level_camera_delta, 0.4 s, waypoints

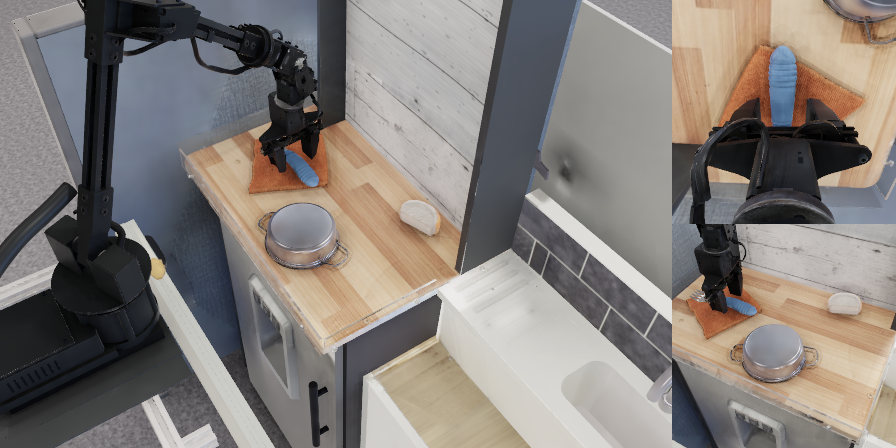R -64 671 754, 0 100 0, -81 0 -58, 44. Camera 700, 0 73 68, 100 1 0

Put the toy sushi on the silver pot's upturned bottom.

R572471453494458484506
